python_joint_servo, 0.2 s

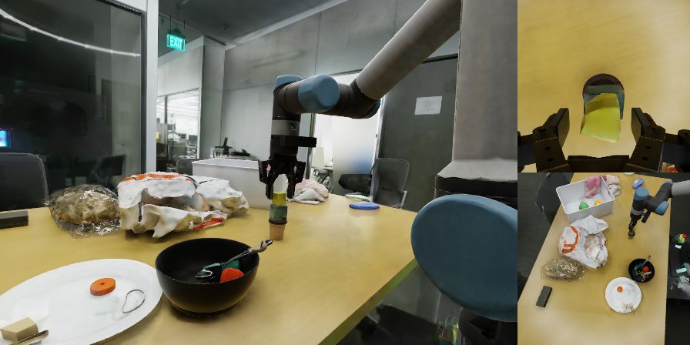R joints -206 -84 119 -124 -90 -181, 477 -87 128, 0 0 -100, 43 90 0, 54. Camera 103 481 271, 62 -77 -13, -77 -63 7
arm.servo_j([-3.603, -1.471, 2.072, -2.169, -1.569, -3.157])
arm.gripper.move(0.054)

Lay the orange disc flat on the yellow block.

arm.servo_j([-3.605, -1.483, 2.069, -2.160, -1.566, -3.157])
